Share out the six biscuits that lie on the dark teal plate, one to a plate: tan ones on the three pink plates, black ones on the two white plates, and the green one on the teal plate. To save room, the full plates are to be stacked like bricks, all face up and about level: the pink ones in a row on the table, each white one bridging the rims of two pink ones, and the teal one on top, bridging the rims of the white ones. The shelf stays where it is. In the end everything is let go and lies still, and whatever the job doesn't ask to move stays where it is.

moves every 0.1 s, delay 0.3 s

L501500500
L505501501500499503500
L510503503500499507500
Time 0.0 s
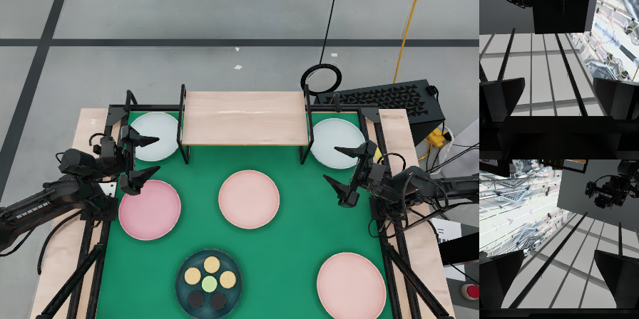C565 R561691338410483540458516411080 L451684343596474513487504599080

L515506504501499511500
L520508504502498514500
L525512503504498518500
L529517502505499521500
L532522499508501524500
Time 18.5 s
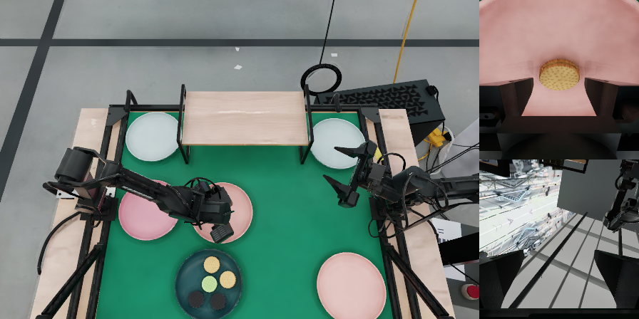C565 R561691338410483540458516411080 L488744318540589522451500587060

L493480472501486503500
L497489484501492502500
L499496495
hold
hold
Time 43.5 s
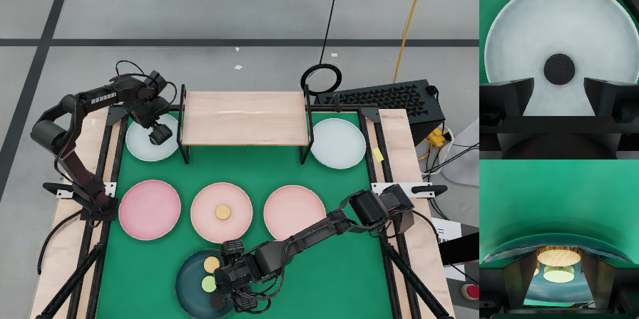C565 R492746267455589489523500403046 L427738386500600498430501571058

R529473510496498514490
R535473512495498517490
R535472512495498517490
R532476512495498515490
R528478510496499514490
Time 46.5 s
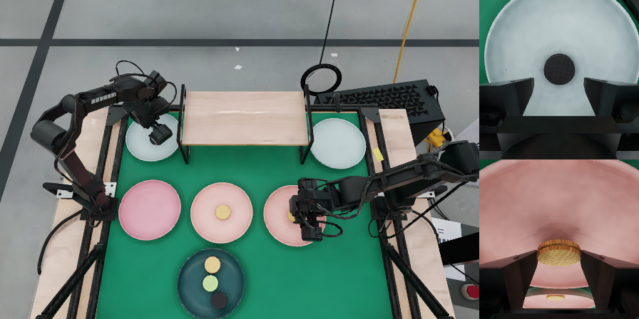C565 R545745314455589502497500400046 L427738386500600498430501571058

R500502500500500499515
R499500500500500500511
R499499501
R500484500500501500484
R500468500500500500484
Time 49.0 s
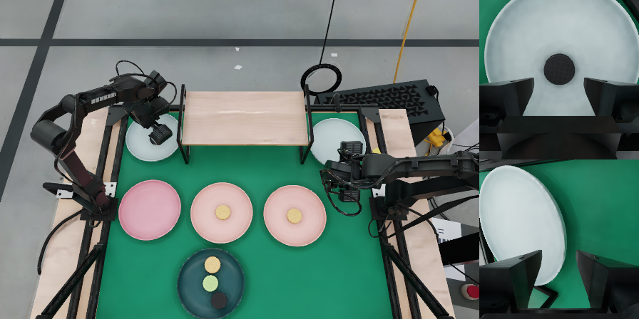C565 R588738353503585553498553415038 L427738386500600498430501571058

R500507502500501499500
R501510503
R501510503
R500510503
R500510503
R500509503
R500509502
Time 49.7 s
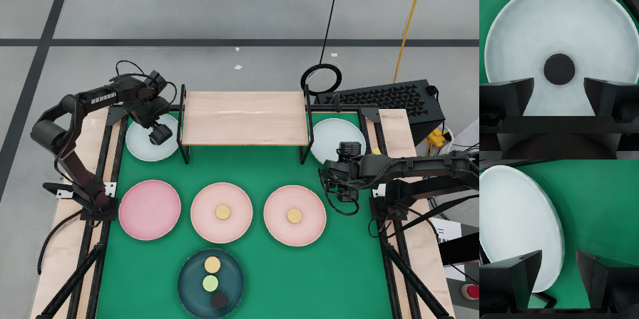C565 R588741354504585553498553415038 L427738386500600498430501571058

R500507502
R500505501
R500503501
R500502500
R501502500500500500463
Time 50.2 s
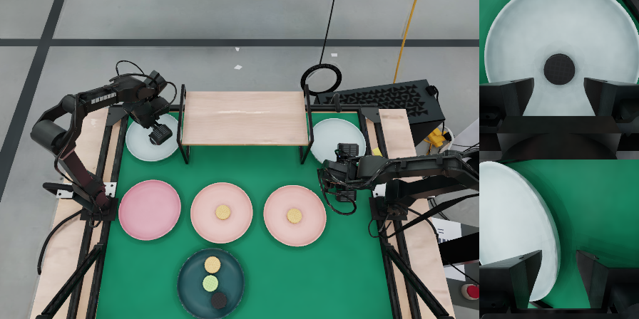C565 R588746355504585553498553415038 L427738386500600498430501571058

R501501500500500500463
R500500500500500500476
R500500500500500500495
hold
hold
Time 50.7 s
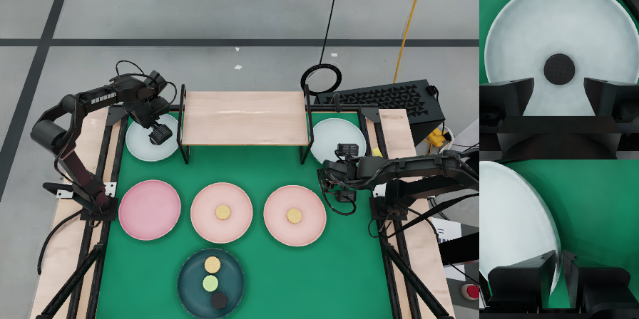C565 R588746355504585553498553415006 L427738386500600498430501571058

R504490496503500500496
R508480491506500500496
R514468488505501500496
R518461488502503500496
R519456497500508500496
R519455506500512500496
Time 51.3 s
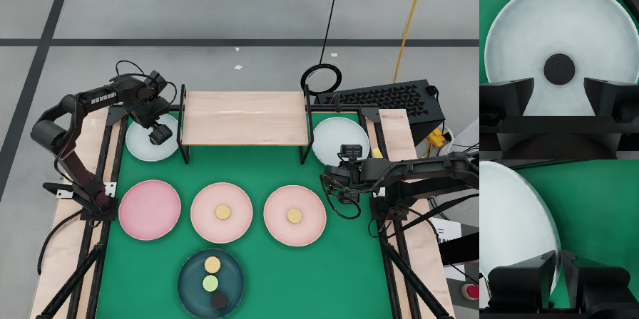C565 R590741353504582557498557418006 L427738386500600498430501571058

R517455512500515500496
R518455513500515500496
R515461512501513500496
R513467510501511500496
R507482505500506500496
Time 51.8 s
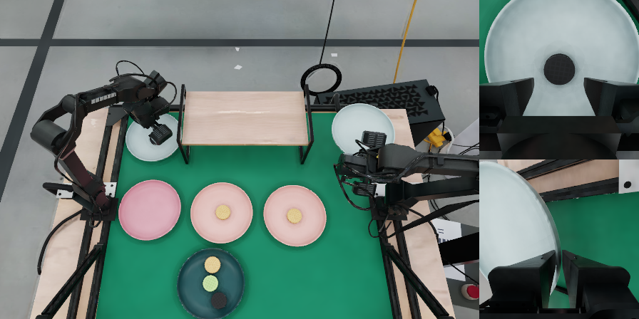C565 R598719354514582556484557420006 L427738386500600498430501571058

R502494502
hold
hold
hold
R495496499500496500496
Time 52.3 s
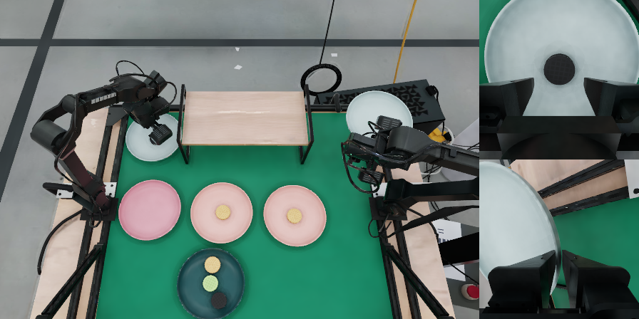C565 R602709357521582554474558422006 L427738386500600498430501571058

R480487496498486501496
R461474490497474501496
R448464481497464501496
R443458470497457502496
R445457462497455502496
R453460459498458502496
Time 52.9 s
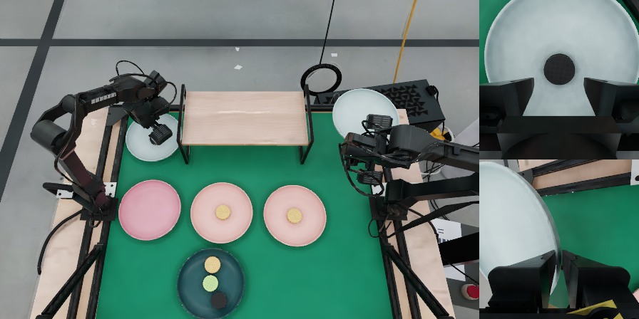C565 R595704355510583554488555418006 L427738386500600498430501571058

R466467464500466502496
R481479476500479501496
R493491490500492500496
R498498498
hold
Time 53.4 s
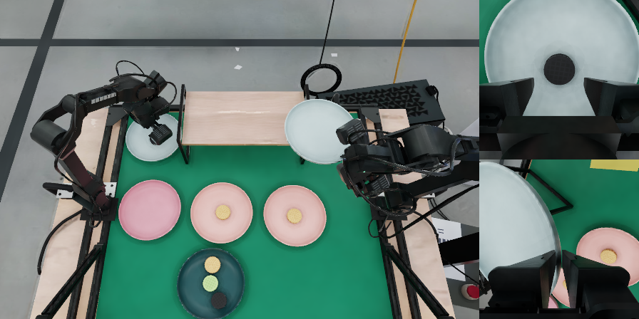C565 R569683337469585543547553429006 L427738386500600498430501571058

hold
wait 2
R494504498
R477514490500499500496
R457529477500497499496
R444546463500496499496
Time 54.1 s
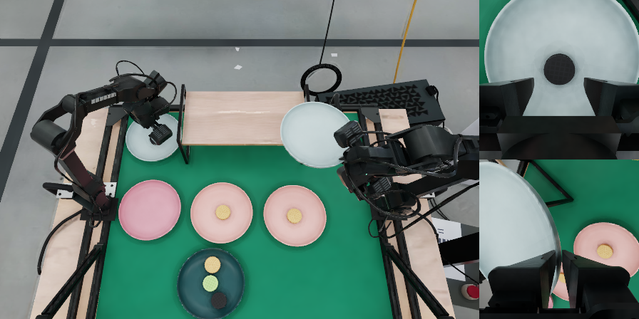C565 R568682336468585541550552431006 L427738386500600498430501571058

R442559452501495499496
R449569445501495500496
R462572444501495500496
R476568449501496500496
R488556460502497500496
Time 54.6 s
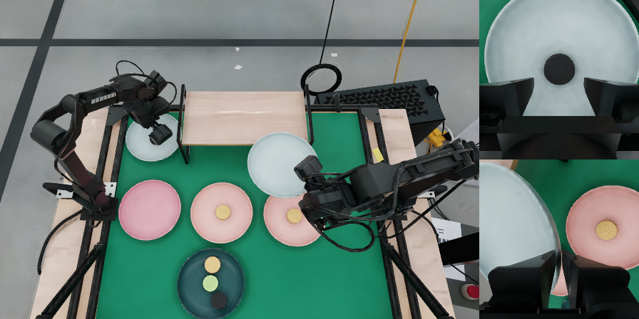C565 R545703320467585540555552435006 L427738386500600498430501571058

R495535476
R498514490
R499502498
hold
hold
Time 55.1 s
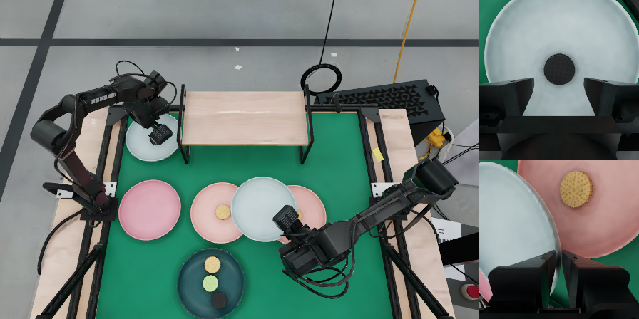C565 R536730300465584540558554439006 L427738386500600498430501571058

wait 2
R501505501500499500496
R502511502
R502513501
R502512501499499501496
R502511500
R501509500
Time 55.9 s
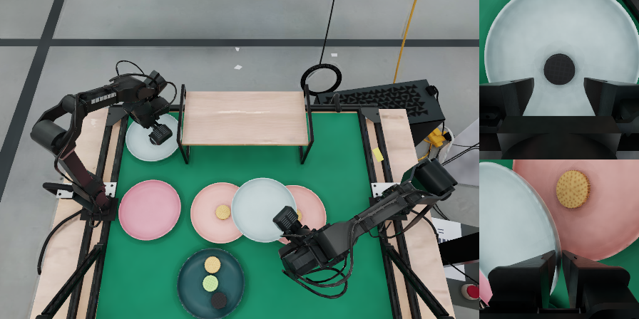C565 R537733301464584540558554439006 L427738386500600498430501571058

R500505500
R500505500
R500503500
R500502499
R500501500500500499521
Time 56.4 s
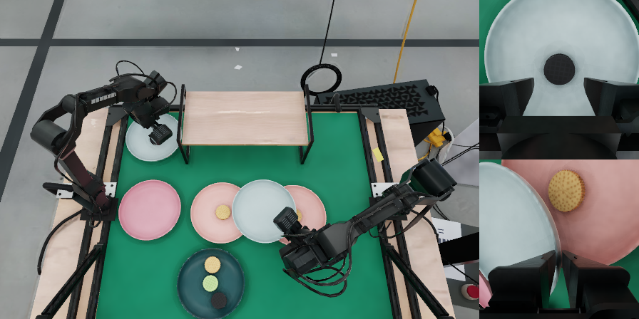C565 R537737301463584540558554439006 L427738386500600498430501571058

R500500500500500500521
R500500500500500500516
hold
hold
hold
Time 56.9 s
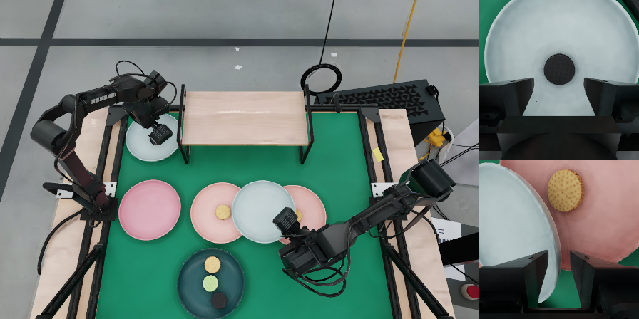C565 R537738301464584540558554439024 L427738386500600498430501571058

hold
R505486495
R511472489
R517464492499501501500
R521465499498502503500
R523473504496503504500
R525480506496503504500
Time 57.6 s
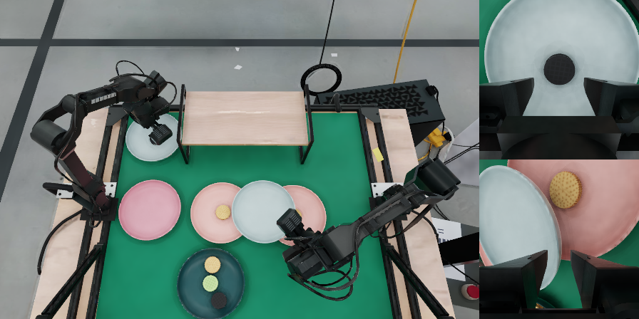C565 R539733299464584540559554439025 L427738386500600498430501571058

R516490505498503502500
R506497502
hold
hold
R508501503502498498500
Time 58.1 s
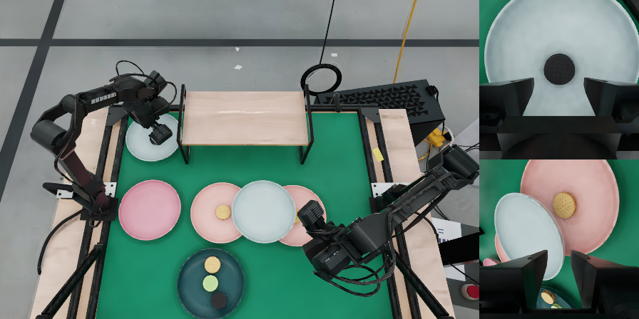C565 R549720300461584537553554435025 L427738386500600498430501571058

R523502508504497495500
R527501510505496494500
R516500507503498497500
R504499503
R500500500
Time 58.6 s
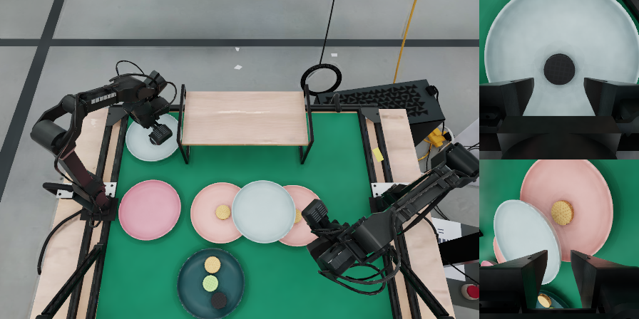C565 R552720301462584538555554436025 L427738386500600498430501571058

hold
hold
L498489482505495500505
L496477465510489500505
L496471456513486501500
L494471456513486502500
